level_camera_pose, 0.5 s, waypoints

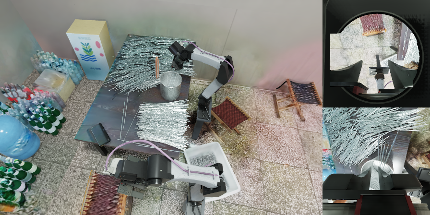R 89 898 959, -17 81 56, 94 30 -15, 22. L -98 788 176, -47 87 12, 22 -2 98, 87. Camera 1594, 0 82 57, 100 0 0
R522725490483581556594530485022 L475697294453587512522498598087

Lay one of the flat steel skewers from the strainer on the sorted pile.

R536723490438559551577557529021
